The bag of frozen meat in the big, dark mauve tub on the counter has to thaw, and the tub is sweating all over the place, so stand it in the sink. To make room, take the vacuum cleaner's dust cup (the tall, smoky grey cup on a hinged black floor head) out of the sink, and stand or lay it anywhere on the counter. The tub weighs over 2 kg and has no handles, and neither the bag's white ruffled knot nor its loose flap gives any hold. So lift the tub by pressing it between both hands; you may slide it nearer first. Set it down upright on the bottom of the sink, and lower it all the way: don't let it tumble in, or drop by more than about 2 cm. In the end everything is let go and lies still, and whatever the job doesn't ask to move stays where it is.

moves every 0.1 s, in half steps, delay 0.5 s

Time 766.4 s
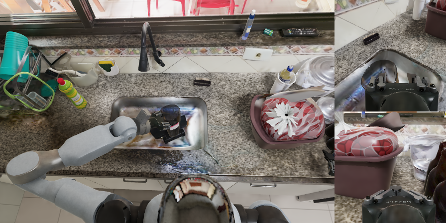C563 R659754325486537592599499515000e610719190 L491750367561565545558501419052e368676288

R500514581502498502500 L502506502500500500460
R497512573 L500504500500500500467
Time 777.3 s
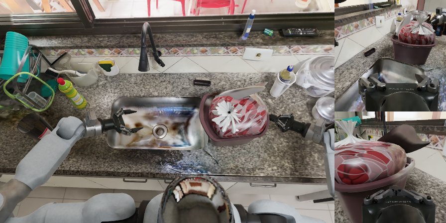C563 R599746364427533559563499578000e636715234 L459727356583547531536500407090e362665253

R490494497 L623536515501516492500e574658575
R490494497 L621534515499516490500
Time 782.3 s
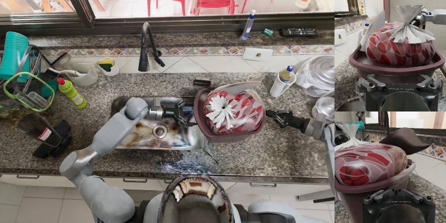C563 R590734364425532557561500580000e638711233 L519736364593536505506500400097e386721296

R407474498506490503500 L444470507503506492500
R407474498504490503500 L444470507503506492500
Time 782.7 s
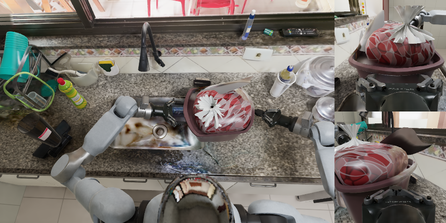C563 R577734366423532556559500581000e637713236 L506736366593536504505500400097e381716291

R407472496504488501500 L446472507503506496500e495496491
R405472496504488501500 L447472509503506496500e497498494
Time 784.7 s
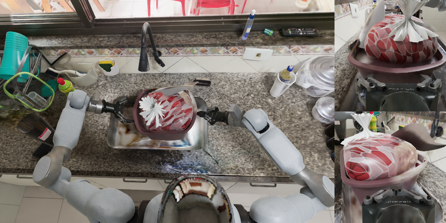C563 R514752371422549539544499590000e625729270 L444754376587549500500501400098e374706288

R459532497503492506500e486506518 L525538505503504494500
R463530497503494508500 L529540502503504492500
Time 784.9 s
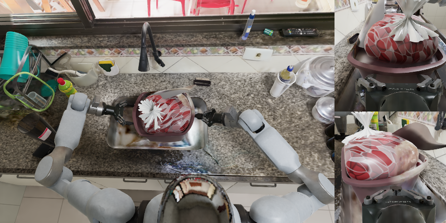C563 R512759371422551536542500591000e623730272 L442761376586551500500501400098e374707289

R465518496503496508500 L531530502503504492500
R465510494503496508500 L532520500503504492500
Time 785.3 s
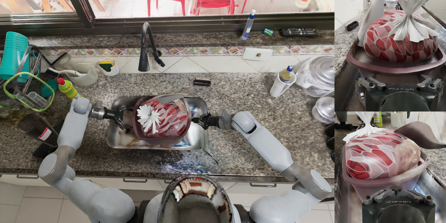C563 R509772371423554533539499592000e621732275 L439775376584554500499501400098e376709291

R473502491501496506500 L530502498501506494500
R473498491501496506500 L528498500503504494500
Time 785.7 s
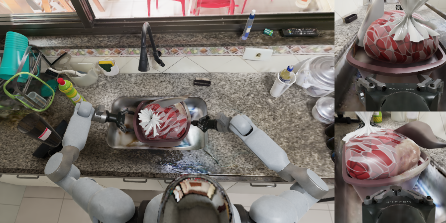C563 R509781371423554533539499592000e619733274 L438785376585553500500500400098e379712293

R475482491503496506500 L528484498501506492500
R475480491503496506500 L528484496501506494500
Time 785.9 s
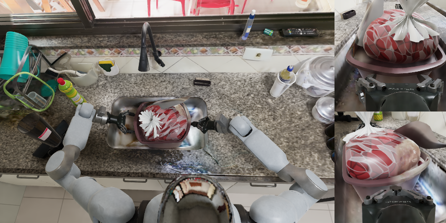C563 R509784370423555532539500592000e619734274 L439787375584554499499499400098e379712293

R473480491501496506500 L528484496503506494500
R473480491501494506500 L528484496503506494500
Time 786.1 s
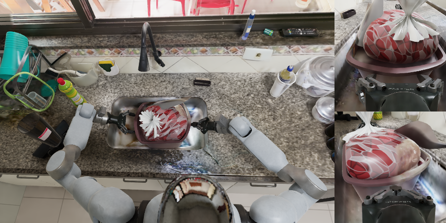C563 R509784371423555533539500592000e619734274 L439788376584554500500500400098e379712294

R473478491503494506500 L528484496503506494500
R473478491503496506500 L528484496501504494500
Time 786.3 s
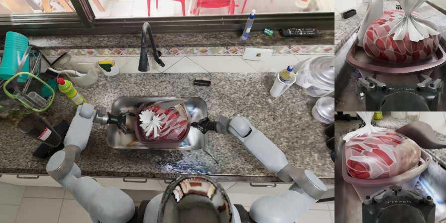C563 R509785371423555533539500592000e618734274 L439788376585553500500500400098e380712294

R473478491503496508500 L528484496501504494500
R473478491503496508500 L528484496503506494500
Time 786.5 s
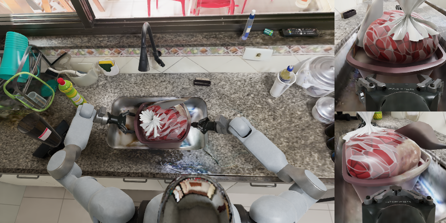C563 R509785371423555533539500592000e618734274 L439788376585553500500500400098e380712294

R473478491503494506500 L528484496503506494500
R473478491501494506500 L528484496501506494500
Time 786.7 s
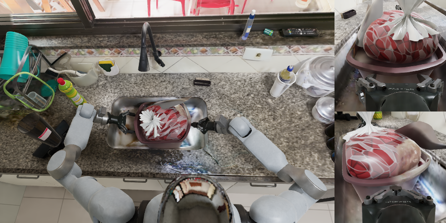C563 R509785371423555533539500592000e618734274 L439788376585553500500500400098e380712294

R473476491501494506500 L528484496501506494500
R473478491501496508500 L528484496501506494500
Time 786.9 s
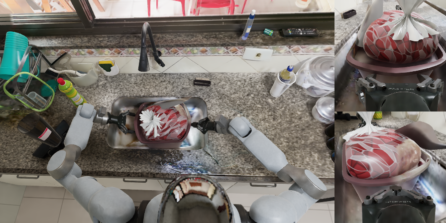C563 R509785371423555533539500592000e618734274 L439788376585553500500500400098e380712294

R473478493503496508500 L528484496503504494500
R473478491503496508500 L528484496503504494500
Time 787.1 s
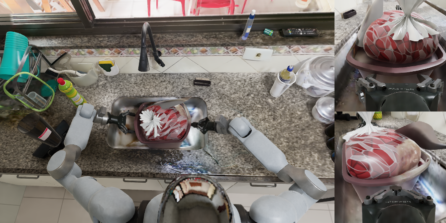C563 R509785371423555533539499592000e618734274 L439788376585553500500500400098e380712294

R473478491503496506500 L528484496501506494500
R473478491501496506500 L526484497501506494500
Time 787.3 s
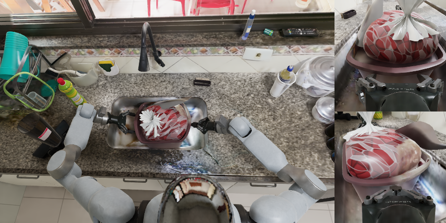C563 R509785371423555532539500592000e618734274 L439788376585553499500500400098e380712294

R473478491501496506500 L526484497501506494500
R473476491503496506500 L528484496503506494500
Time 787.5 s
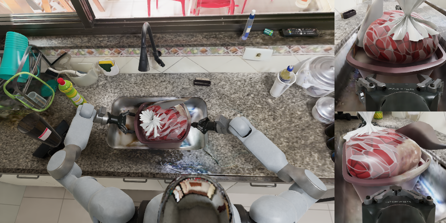C563 R509785371423555533539500592000e618734274 L439788376585553500500500400098e380712294

R473476491503494506500 L528486496503506494500
R473486491503494508500 L526494497503506494500
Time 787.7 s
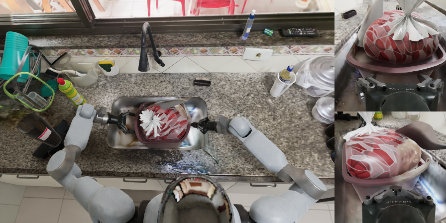C563 R509785371423555533539499592000e618734274 L439788376585553500500500400098e380712294

R475494491503496508500 L524502497501504494500
R491498493500498502500 L510504497500502498500
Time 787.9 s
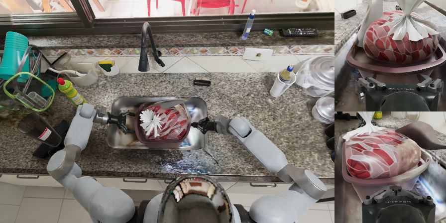C563 R509785371423555533539500592000e618734274 L439788376585553500500500400098e380712294

R503498494498500498500 L493506495498500500500
R525482489 L473490493498496500500
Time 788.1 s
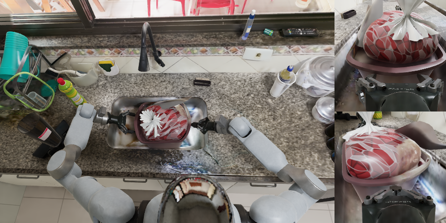C563 R509785371423555533539500592000e618734274 L439788376585553500499500400098e380713294

R545468486 L453474492498490500500e471466477
R551446486500500500514 L448446486500488502500e452448458
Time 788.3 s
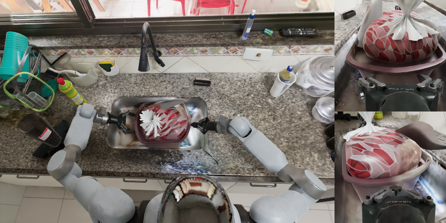C563 R509785371423554533539499592000e618734274 L439788376585553500499501400098e380713294

R540432479500500498514 L459432479500490502500
R524412471500500498537 L482406472502490498500
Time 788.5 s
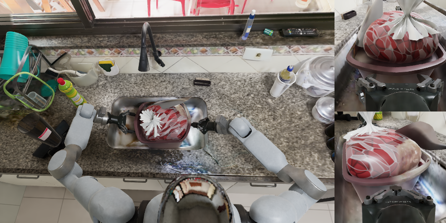C563 R509785370423554533539499592000e619734274 L439788376585553499499500400097e380713294

R516396468502500500529 L490398465500488500500
R512404470502500500535 L496404466500492500500
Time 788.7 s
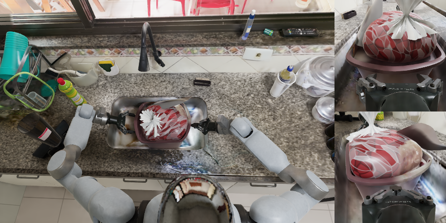C563 R513782369422554532538500592000e621732272 L435786375585552502503499400096e378710292

R511420474502500498521 L504418467502494498500
R508448483502500498518 L505448477
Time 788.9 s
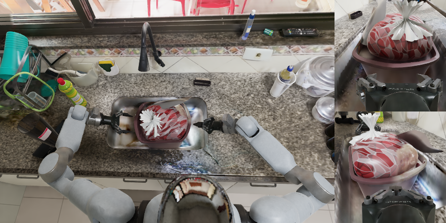C563 R517775367422555532538501592010e625728270 L429779374584553506507499400096e373704287

R507466491502500500509 L500468484500498500500
R506488497500500500505 L505486491
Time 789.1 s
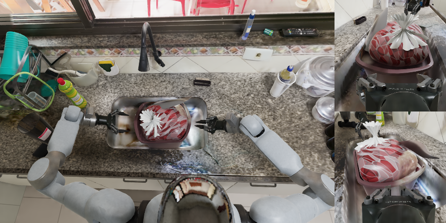C563 R518765363422554531538501592033e628725268 L427769371584554511513499401096e368698280

R504498499e508486501 L499494496
R504502501e506488501
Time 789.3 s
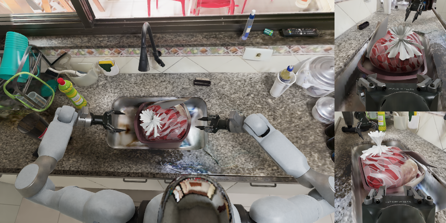C563 R519757360422555531538501592051e631722266 L427761369584553513516500401096e365692274

R506504501
R504504501
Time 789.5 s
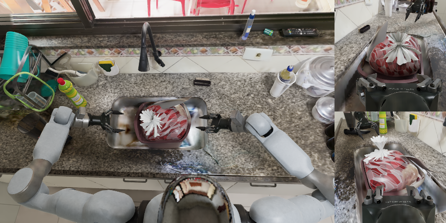C563 R519753359422554532538500593058e632720266 L427758367584553514517499401096e364689272

R504504501
R502504500
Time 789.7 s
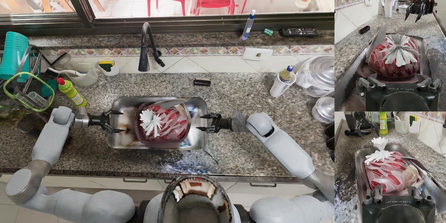C563 R519752359422554531538501593059e632719266 L427757367584553514517500401096e363689271

hold
hold
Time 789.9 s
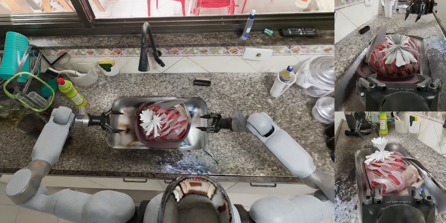C563 R519752359422554532538500593059e633718266 L427757367584553514517500401096e363689271

hold
hold
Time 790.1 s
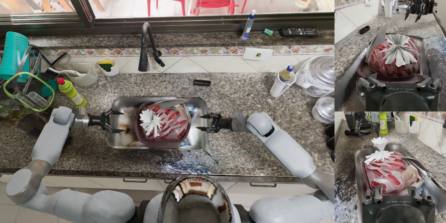C563 R519752359422554532538500593059e633718266 L427757367584553514517500401096e363689271

hold
hold
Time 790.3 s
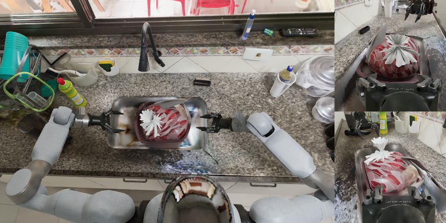C563 R520752359422554532538500593059e633718266 L427757367584553514517500401096e363689271

hold
hold
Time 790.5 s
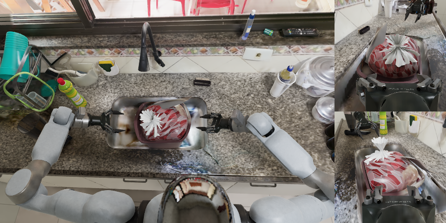C563 R520753359422554532538500593059e633718266 L427757367584553514517500401096e363689271

hold
hold
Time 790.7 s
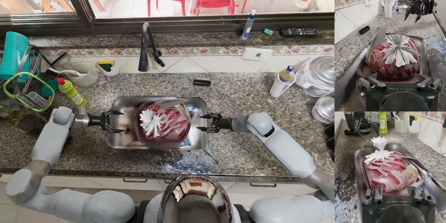C563 R520753359422554532538500593059e633718266 L427757367584553514517500401096e363689271

hold
hold
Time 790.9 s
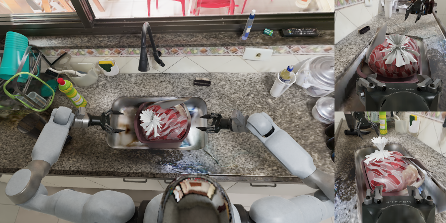C563 R520753359422554532538500593059e633718266 L427757367584553514517500401096e363689271

done
